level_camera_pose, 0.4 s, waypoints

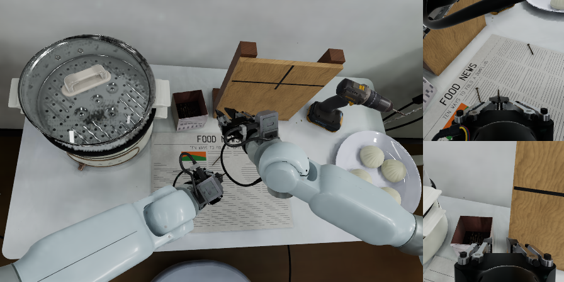R 162 711 350, -27 66 70, 95 5 32, 27. L 173 787 185, 50 75 43, 56 10 -82, 5. Camera 864, 17 92 34, 98 -18 0
R541678338473566570595505532027 L543697296550575543556510418005

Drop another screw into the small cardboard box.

R575688317491574567599511501029 L533681318519573565586520453000
